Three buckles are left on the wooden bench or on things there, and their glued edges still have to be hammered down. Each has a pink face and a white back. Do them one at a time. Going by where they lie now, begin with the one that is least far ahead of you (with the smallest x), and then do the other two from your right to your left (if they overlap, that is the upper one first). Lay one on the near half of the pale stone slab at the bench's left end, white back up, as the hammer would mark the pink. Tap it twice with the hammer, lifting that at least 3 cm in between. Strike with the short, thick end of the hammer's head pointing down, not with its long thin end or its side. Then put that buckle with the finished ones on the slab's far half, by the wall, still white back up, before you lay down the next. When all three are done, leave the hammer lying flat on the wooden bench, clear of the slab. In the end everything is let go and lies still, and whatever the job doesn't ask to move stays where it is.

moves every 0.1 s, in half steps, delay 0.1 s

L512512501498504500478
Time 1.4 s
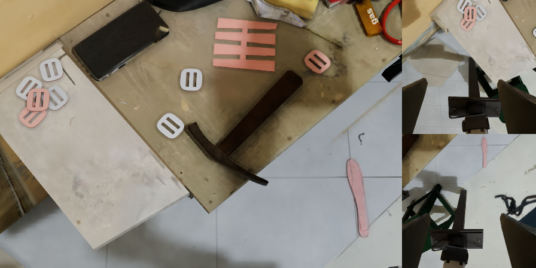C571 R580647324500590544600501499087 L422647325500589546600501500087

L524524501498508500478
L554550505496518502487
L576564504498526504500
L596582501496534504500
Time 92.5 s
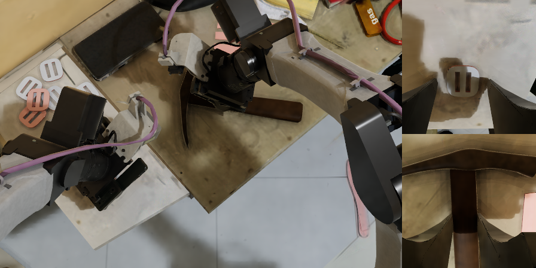C571 R504719343453588508518501598028 L459720309531592525563500423061

R504506496 L498508494
R504506496 L498508494
R504506496 L498508494
R504506496 L498508494
R504506496 L498508494
R504506496 L498508494
R504506496 L498508494
R504506496 L498508492
R504506496 L498508492
R504506496 L498508492
R504506496 L498504496
R504506496 L498502500
R504506496 L500502500496500502466
R504506496 L500502500496500500466
R504506496 L498502498496500500480
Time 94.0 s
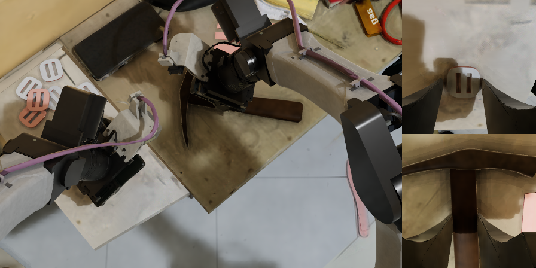C571 R504719343453588508518501598028 L459720309531592525563500422037

R504506496 L498494500498500500492
R504506496 L498494498498500500492
R504506496 L500494498498500500492
R504506496498500496533 L500482500
R504506496498500496533 L498470500
R502504498498500498527 L483446513
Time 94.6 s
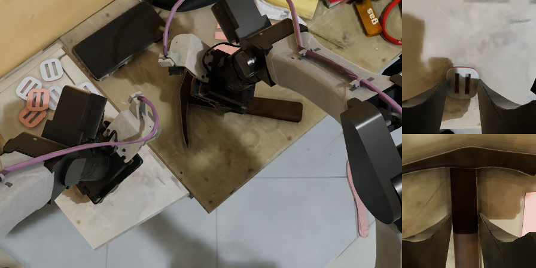C571 R505719343453588507518502598046 L458720308531592523562499422037

L470424534506498498490
R498484502 L438412573514498495490
R498466502 L411410597520500493490
R496448506 L391444600518504495490
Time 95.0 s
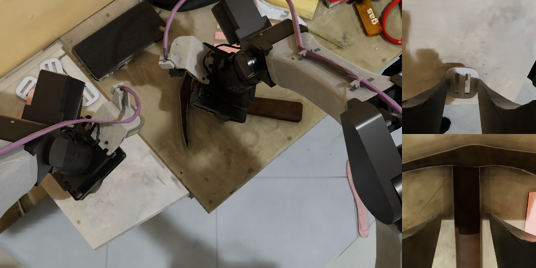C571 R506719342455589506517503599060 L448712311528594519567495426037

R493430512 L389478592516508495490
R487420521508502508500 L402512577512512497490
R484410531515502511500 L416526569512512497490
R498378530517502513500 L449522557514512499490
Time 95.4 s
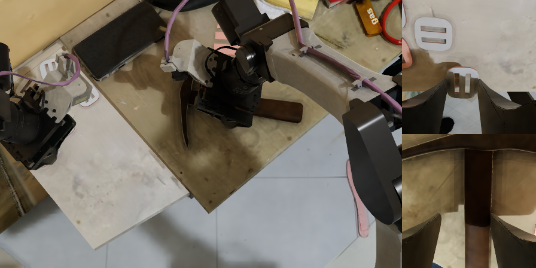C571 R508718338460592500518508598060 L431716320530594519567494426037

R514346527517502515500 L470512544514510499490
R512344531521502517500 L488496535514506499490
R502360536523500521500 L491492525510502497490
R488398529519498519500 L495490518508500498490
